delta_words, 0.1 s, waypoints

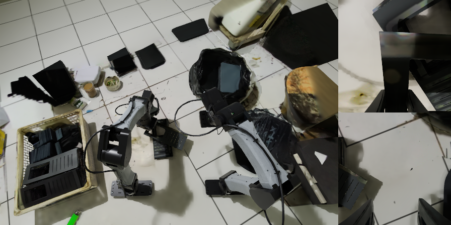R 154 694 339, -3 90 43, 99 -2 11, 44. L -133 886 379, 1 100 -4, 92 -3 -39, 21. Camera 963, -2 88 47, 100 2 0

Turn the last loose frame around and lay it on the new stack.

R right 44 up 13 near 3 tipnear 2 ccw 1 tipright 2 open 1 L right 16 up 8 away 25 tipaway 2 cw 24 close 14
